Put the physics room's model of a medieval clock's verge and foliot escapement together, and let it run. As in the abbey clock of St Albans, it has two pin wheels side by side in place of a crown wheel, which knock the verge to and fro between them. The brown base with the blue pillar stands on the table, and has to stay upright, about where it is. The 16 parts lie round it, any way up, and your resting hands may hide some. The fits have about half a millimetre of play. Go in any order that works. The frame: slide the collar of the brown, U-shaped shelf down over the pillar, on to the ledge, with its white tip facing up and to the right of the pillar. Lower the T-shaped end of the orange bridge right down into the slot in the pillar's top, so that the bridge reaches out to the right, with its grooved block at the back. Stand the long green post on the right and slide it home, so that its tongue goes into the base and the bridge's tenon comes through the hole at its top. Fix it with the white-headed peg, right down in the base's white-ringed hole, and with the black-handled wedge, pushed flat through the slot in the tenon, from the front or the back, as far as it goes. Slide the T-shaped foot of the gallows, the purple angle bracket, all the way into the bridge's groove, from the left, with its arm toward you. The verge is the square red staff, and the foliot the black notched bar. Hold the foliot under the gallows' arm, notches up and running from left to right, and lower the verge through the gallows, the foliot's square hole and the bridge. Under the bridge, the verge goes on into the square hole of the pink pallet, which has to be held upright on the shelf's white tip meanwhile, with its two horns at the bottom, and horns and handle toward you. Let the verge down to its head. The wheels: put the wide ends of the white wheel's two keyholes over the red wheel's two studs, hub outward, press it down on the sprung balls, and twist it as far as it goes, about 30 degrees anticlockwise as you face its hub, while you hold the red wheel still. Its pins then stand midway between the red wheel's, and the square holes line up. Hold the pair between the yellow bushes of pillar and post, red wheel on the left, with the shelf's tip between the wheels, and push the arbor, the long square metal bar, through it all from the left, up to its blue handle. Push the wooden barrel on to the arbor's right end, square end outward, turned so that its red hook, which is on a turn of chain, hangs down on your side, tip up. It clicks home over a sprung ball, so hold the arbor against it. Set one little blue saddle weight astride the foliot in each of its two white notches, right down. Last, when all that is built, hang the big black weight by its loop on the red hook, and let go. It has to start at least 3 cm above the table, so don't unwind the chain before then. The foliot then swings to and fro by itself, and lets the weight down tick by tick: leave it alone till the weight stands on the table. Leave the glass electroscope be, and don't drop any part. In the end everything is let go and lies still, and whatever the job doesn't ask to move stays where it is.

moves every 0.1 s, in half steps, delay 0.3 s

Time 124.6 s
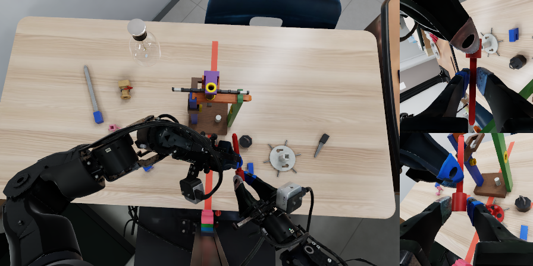C578 R520642259448527581580549535018e584599189 L522640263577561483443579525007e434609247

L500498496
hold
R500500500500500500504
hold
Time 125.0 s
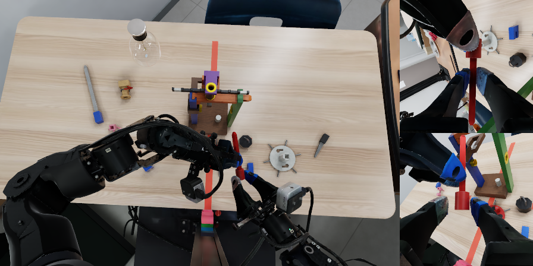C578 R520641259448526581580549536026e584600189 L522640264577561484443578525007e434609247

hold
hold
hold
hold
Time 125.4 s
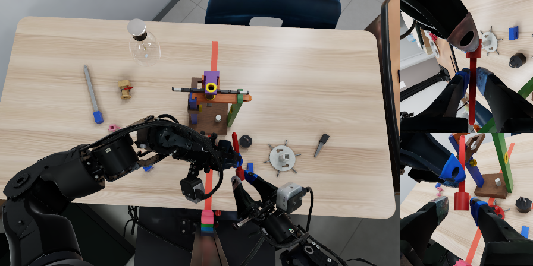C578 R520641259448526581580549536027e584599189 L522640264577561484443578525007e434609247

R506498494
R509496487
R520494469
R530488454
R522492453508494496505 L482486501488496497493
R512498459518490493505 L464470500474492493493
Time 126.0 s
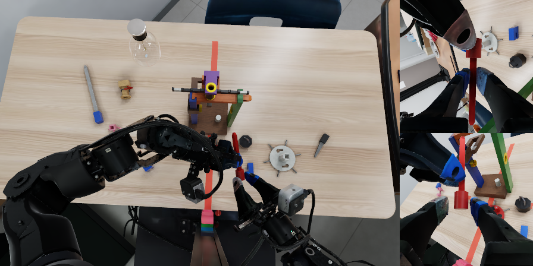C578 R521640257448524582579549536027e585597189 L522640264577561484443578525007e433609247

R495508482536488492505 L438456509461482490493
R478514499548484492500 L422448510451478489493
R471512516556484493505 L421456512445474489493
R469510522560484493500 L427466512441472489493
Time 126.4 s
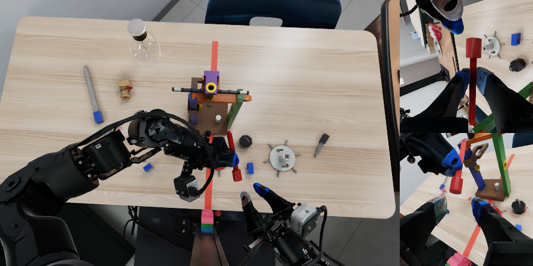C578 R523637250443513581578539548032e586595188 L517633263582553477448585508007e429607245

R467508530550488493500 L440490511439472489493
R464504536538490494500 L454506510441474487493
R464494540522494497500 L480534505439476487493
R466490540508500500500 L500556500439476487493e509522487
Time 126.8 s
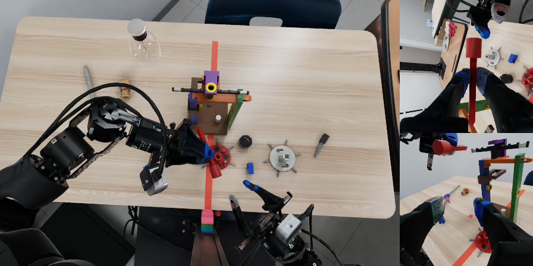C578 R517638252435488575573516567036e579605188 L505625264590536474457586471007e422604239

R479492523 L518572497439476487493e522534493
R492494506 L528580493443480489493
L528566495455484488493
L524552493463488490493
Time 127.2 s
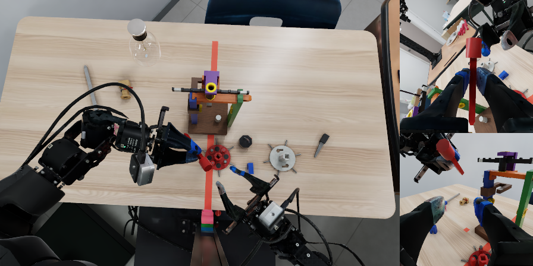C578 R511638259432480570571506570036e574613192 L501630266597515479475569432007e422606234

L514530495480494495493
L508514494492498498493
L504502496
L502502496
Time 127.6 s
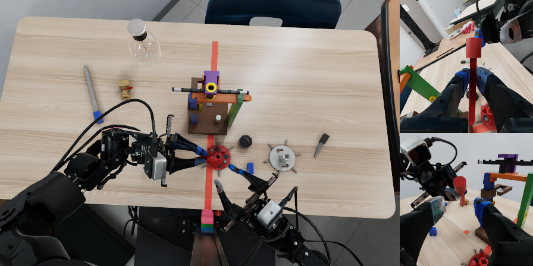C578 R510638259432479570571506570036e574613192 L505641266599504488487548413007e427612234

hold
hold
R493498510498500502500
R487496517
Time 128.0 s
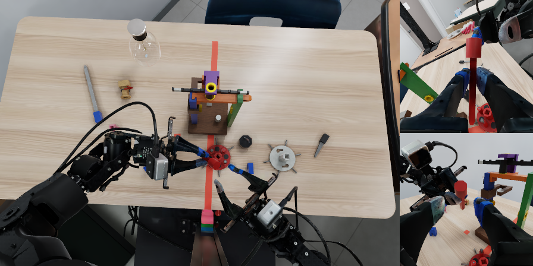C578 R510638259432479570571505570036e574614193 L506642266599504488488546412008e428613233

R489492515
R493494512
R491496513
R491494513
R491494513
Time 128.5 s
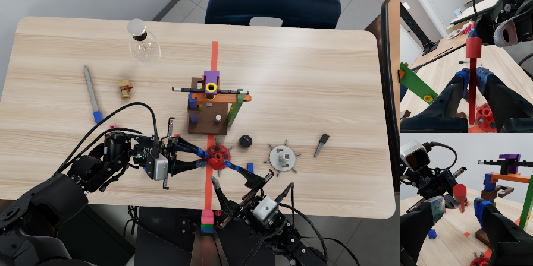C578 R508637261432480570571506570036e573615193 L506643266599504488488546412008e428613233

R491496513
R491496513
R494496508500500502464
R498498504500500502464
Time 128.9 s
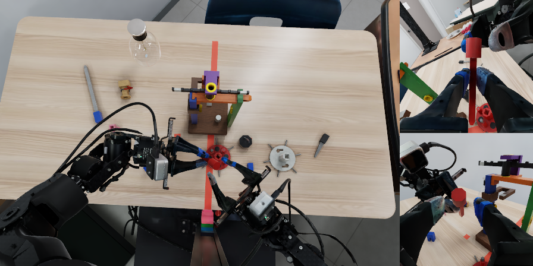C578 R506637263432480570571506570036e572616194 L506643266599504488488546412008e428613233

R500500502498500502478
R500500502498500502484
R500500502498500502484
R500500502498500502484
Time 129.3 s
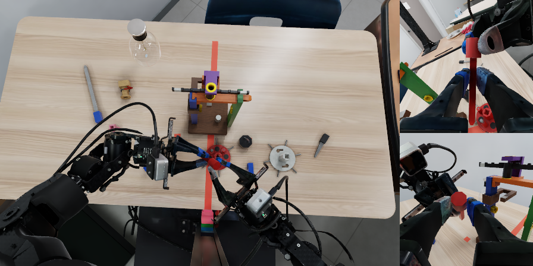C578 R505636264432479570571506570018e571617195 L506643266599504488488546412008e428613233

hold
hold
hold
hold
L500500500500500500514
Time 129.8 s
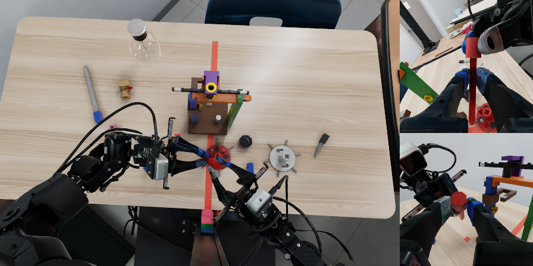C578 R505636264432479570571507570018e571617195 L506643266599504489488546412007e428613233

hold
hold
L500500500500500500493
hold
hold
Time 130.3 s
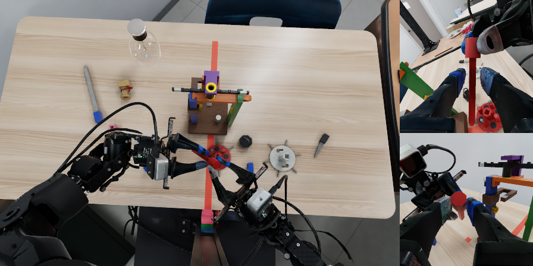C578 R505636265432479571571508570018e571617195 L506643266599504489488546412020e428613233

L500500500500500500505
L500500500500500500505
hold
hold
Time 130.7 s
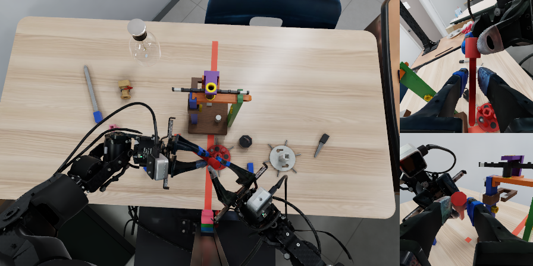C578 R505636264432479570571508570018e571617195 L506643266599504489488546412014e428613233

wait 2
L492500502
L484500503
L460500508
L441502513e474472503
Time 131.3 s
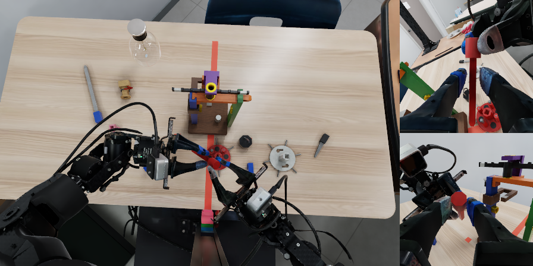C578 R505636264432479570571508570018e571617195 L506642266599503488488546412017e427613233

R516484507498500496490 L427502520498488504508e470468496
R533468512496500492490 L423498526494482502508
R553440523493500490490 L416492536484464497520
R562426529487500487490 L412490545478448493516
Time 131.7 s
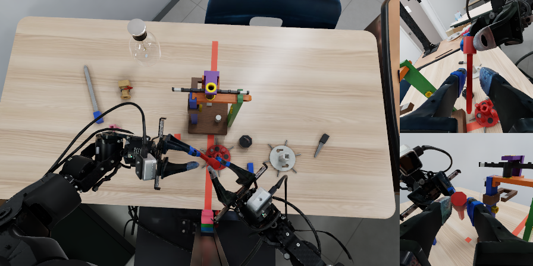C578 R505636265431481570570508571018e574615195 L498641266599501489490545411020e424610232

R560408541485500481490 L408492543474442493524
R551400547483498477490 L410492539472444491516
R531406548485498477490 L410492539472444491524
R514420545487496477490 L410492539472442491517
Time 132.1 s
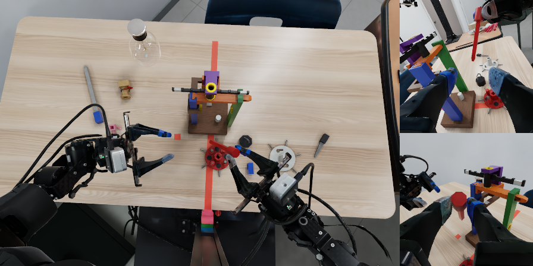C578 R517623272432495573572508568018e584604197 L482638275598494521522533408047e418605226

R502436538491496480490 L414490535474446491522
R500444536497498484490e505496524 L419492530474452491514
R496448536493500486490e495522528 L437494525480462495515
R494444542493500486490 L451494519484470497509
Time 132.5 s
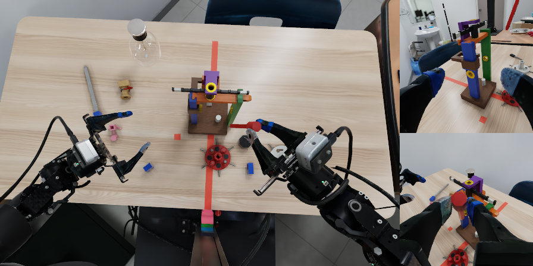C578 R522610281432515572573507568018e592592204 L465634285580493559560513421077e414598220

R475432559489500483490 L474498509490484499505
R460428576483500477490 L490500501
R430438578483498477490
R402448577483496477490 L496500500
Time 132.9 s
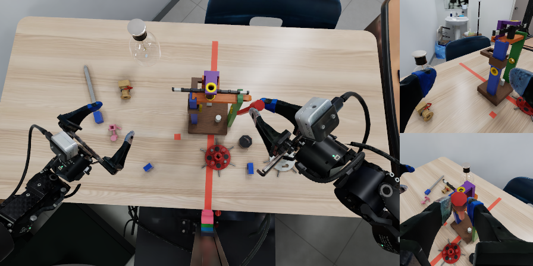C578 R521604287435529570574505567018e591594211 L456633289566497575575502434092e411593218

R397464559489494481490 L496500502
R406478541493492484490 L496498502
R445498517500492494490 L496498502
R484520505
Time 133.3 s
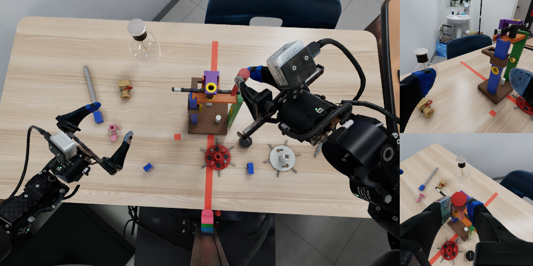C578 R510599300442548566576503565018e581602234 L455633289565498576576501435092e411592217

R498522500
R500516498
R502506500
R502504500
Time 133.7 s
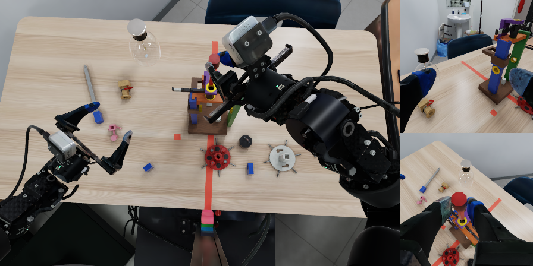C578 R503600302441549564574501568018e574602245 L455633289565498576576501435092e411591218

R500504500
R500504500
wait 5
R500500502500506498490
R500502502498510496490
R498504498
R494504498
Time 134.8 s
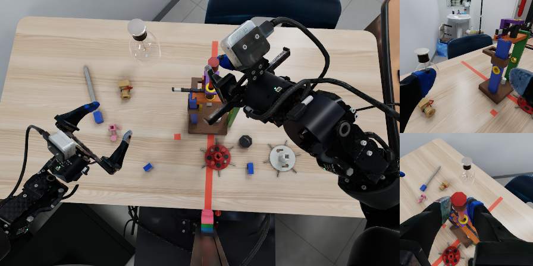C578 R504601302442550564574501567018e574602244 L455633289565498576576501435092e411591218

R496506498
R498508496
R498510496
R498512498
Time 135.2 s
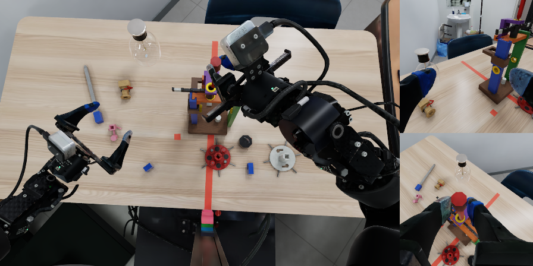C578 R504602303445551566577500564018e574602245 L455633289565498576576501435092e411591218

R498514498
R500516498
R500514498
R500514498
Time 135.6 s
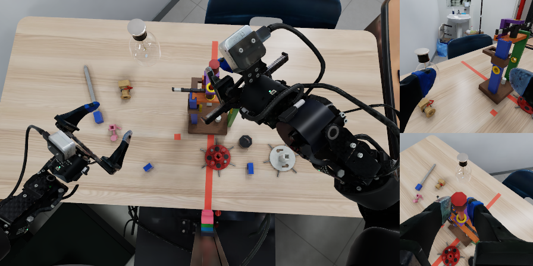C578 R504604303445551566577500564018e574603244 L455633289565498576576501435092e411591218

R500516500
R500514500
R500516498
R500514500
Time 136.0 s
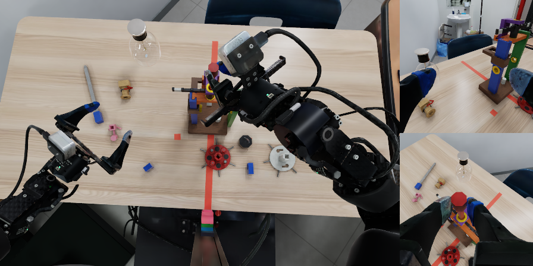C578 R503607303444551566576500564018e574605242 L455633289565498576576501435092e411591218

R500514498
R502514500
R500514500
R500514500
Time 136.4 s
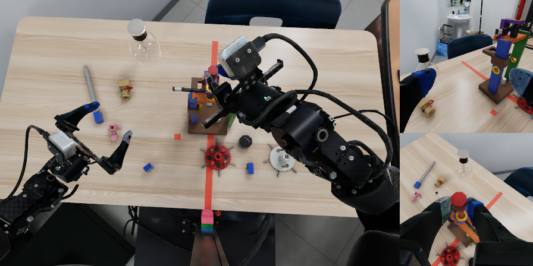C578 R503609303444551566577500564018e574605241 L455633289565498576576501435092e411591218

R500514498
R500516498
R500514500
R500516500
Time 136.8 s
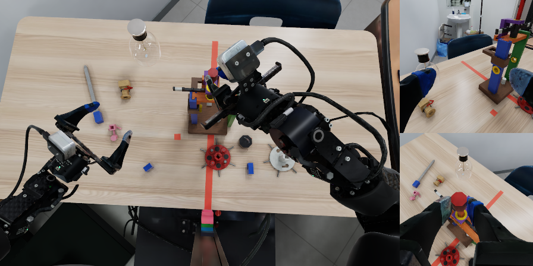C578 R504612303444551566577500564018e574606240 L455633289565498576576501435092e411591218

R500514500
R500514498
R500514498
R502516500
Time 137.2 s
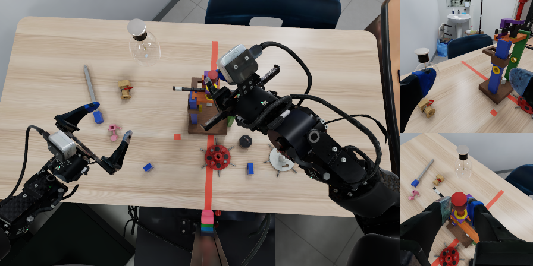C578 R504614303444551566577500564018e574607239 L455633289565498576576501435092e411591218

R502516500
R502516500
R502516500
R502514500
